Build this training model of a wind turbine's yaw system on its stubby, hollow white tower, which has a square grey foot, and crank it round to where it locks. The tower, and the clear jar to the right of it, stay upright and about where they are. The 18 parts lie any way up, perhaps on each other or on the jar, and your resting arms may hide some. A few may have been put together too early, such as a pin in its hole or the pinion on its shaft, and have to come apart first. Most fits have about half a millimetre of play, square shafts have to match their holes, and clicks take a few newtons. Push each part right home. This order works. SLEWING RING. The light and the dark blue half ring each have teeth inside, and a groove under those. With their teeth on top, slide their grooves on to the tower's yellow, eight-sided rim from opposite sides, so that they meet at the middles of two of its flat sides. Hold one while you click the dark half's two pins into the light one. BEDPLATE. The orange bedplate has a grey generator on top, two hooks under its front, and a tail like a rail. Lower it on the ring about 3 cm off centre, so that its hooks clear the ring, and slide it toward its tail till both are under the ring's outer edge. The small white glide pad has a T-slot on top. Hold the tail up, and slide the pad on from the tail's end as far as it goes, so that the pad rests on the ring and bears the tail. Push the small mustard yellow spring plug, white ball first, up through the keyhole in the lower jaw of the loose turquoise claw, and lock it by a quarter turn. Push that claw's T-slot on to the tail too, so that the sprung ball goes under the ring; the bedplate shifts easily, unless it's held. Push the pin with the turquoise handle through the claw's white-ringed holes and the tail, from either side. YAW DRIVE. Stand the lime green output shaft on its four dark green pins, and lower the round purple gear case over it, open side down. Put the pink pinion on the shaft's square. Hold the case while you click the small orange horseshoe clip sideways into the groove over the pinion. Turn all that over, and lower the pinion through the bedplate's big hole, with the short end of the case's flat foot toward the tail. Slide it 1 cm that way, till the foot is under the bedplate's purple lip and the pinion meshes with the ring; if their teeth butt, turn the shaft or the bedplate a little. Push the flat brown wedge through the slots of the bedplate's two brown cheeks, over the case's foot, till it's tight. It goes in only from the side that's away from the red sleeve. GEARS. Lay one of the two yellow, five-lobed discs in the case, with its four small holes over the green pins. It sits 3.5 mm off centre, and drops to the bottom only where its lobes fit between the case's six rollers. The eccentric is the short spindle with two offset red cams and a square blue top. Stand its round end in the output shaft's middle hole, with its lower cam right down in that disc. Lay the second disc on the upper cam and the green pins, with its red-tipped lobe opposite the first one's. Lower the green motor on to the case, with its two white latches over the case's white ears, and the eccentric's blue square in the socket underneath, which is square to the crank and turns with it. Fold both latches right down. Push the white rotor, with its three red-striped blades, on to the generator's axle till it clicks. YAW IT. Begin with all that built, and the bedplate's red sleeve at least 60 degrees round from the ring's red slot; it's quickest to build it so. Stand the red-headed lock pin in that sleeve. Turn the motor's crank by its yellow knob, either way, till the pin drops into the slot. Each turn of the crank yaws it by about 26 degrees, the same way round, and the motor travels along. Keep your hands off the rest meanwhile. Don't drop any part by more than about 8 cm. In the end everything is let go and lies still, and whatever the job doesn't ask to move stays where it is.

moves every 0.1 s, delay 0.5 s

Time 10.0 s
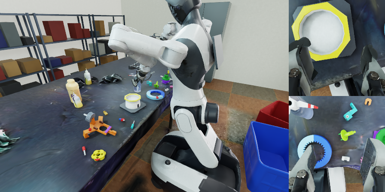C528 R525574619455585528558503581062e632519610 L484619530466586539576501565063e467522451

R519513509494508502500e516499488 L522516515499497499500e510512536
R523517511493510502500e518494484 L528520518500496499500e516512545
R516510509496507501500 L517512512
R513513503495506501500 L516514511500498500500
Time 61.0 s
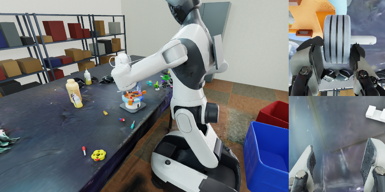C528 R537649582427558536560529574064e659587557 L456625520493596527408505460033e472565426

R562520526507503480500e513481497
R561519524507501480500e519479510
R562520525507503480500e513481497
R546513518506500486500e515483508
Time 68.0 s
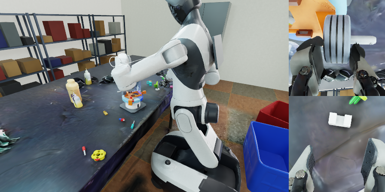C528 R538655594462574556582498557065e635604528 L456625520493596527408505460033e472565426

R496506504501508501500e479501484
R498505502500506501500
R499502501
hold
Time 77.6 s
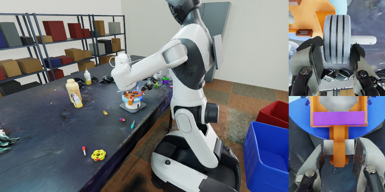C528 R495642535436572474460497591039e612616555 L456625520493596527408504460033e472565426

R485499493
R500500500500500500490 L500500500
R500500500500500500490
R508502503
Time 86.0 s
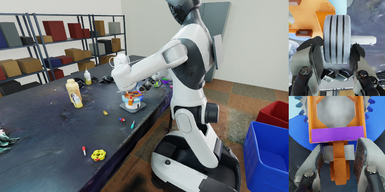C528 R490642533432570477464496593042e609617552 L455626520495596528409507460033e472565425

hold
R504495502 L500494498
R509490503 L500487497
R518482506 L501474494
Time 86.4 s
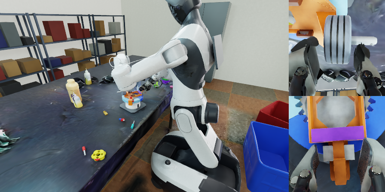C528 R490642533432570477464496593054e609617552 L455626520496596528409508460045e472565425

R525476508 L501464492
R524478516506497498500 L490472484500498501500
R521483522512495497500 L479484477500495501500
R513487520511496498500 L481493479499495500500
R509491520510495498500 L481506483499496500500
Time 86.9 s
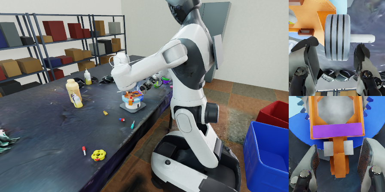C528 R493639534432570477464496593054e611617553 L456623519496596528409508460045e472564424

R508495524511494497500e494497529 L479518484498496500500
R507495529512495497500e494495535 L476524481498495500500
R504496519507497498500 L486516489499497500500e504508497
R503497517507496498500 L486518489498496500500e504510499
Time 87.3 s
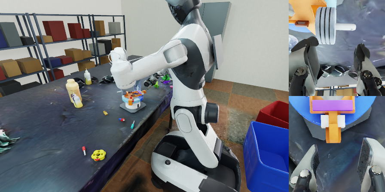C528 R502632541436574481460489591054e614616557 L452614512495596527410507457045e473559419

R505499523509495496500 L484523490499496499500
R506499529511495496500e495488539 L480529487499495499500
R503499519507497498500e497487537 L488519491499497500500
R503500520508496497500 L489520492498497500500
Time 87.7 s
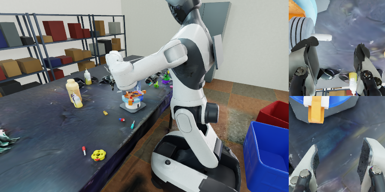C528 R505631549440579487453478586054e613614567 L443620506493596525412506452045e474560417

R503501523509494496500 L485525492499497500500
R504502529510494495500e495481536 L482531489498496500500
R502501519506497497500e497481534 L489520492499497500500e503512504
R502501521508496497500 L490521495499497499500e503514506
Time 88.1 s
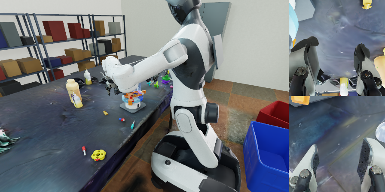C528 R507631557445583492447472580054e611612575 L437627502492597524415506448045e475563416

R503502523509494495500 L487527495499496499500
R504503529510494494500e496477529 L484533492499495500500
R502501519506496497500e497479526 L491521494499497500500
R502502520507495496500 L494523497498497500500
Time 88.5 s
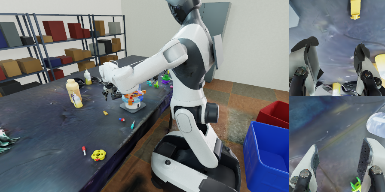C528 R509631566450586498440466572054e610607588 L431637498490597521417504444045e476566418

R503503523508494495500 L491530500499496500500
R503504529509494494500e496478521 L491537499499495500500e504521518
R502502518506496496500e497478521 L495524498499497500500e504515511
R502503524508495495500 L500509501
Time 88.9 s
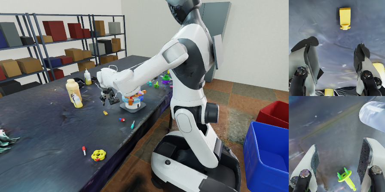C528 R511633575455589504432463564054e608600598 L425647495489597520420503440045e477570421

R503506530509492492500
R503505528508494493500e496481515
R503505528508494493500e495478516 L500499502
R504506533510491491500 L500499502
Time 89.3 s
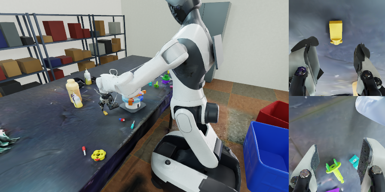C528 R512634583461591510425462554054e607593604 L422658495487598517423501436045e477575425

R502505528508494494500
R502506527507494493500
R503509531508492490500e491483510
R502507526506495493500e491481511
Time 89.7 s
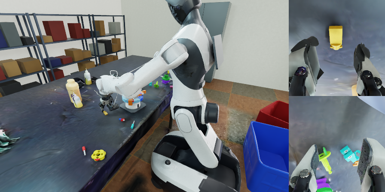C528 R513636592467593516418463544054e606587609 L422660494487598517424501435045e478576426

R502506528507494493500
R502510533508491490500
R501509525506494492500
R500509523506494492500
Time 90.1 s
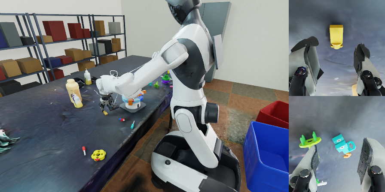C528 R514639605476594524409470528054e604582613 L422659495487598517424502435045e478576426

R500510523506492491500e478461514
R501507528507493492500
R499502519505497496500
R499504512503497496500
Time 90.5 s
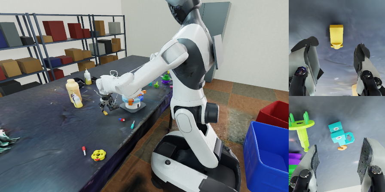C528 R516643616485594532404479516054e600576616 L422659495487598517424502435045e478576426

R499507509502496495500e484484502
R500507511503497495500
R499505509503497497500
R499505506502497497500
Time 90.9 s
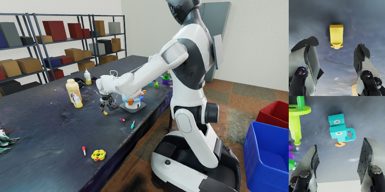C528 R516647625492593537401489507054e593566620 L422659495487598517424502435045e478576426

R499504506502498497500e488489500
R499503506502498497500
R499503506502498497500
R499503505
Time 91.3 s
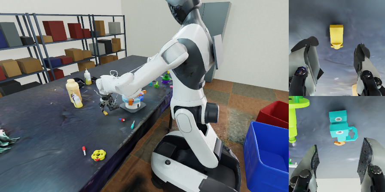C528 R516650628496592540400495502054e588561620 L422659495487598517424502435045e478576426

R499502502e492490500
Re494491500
R499498501
R499498500
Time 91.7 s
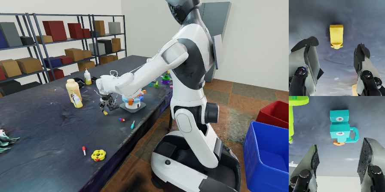C528 R517652631499591542400499499054e585558620 L422659495487598517424502435045e478576426

hold
hold
hold
R499506502501499500500
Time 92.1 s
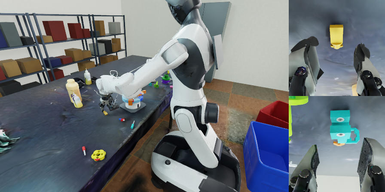C528 R516653632499591542400500498054e583556620 L422659495487598517424502435045e478576426

R499511505
R500516506
R501515506e487494497
R501513505e485490497
R500507507
R499506506
R499507503
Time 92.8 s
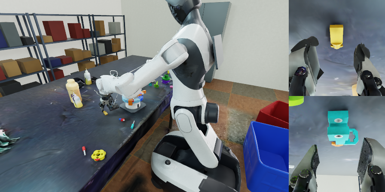C528 R516654633499590543400500497054e582557619 L422659495487598517424502435045e478576426

R500506501e489491497
R501505501e487488497
R500503505
R500503504
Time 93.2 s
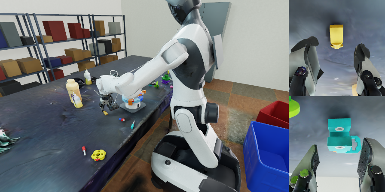C528 R516660635499590543400500498054e578555618 L422659495487598517424502435045e478576426

R499503502
R499502500500499499460e493495498
R500502500500499499460e493494498
R499499501500500500460
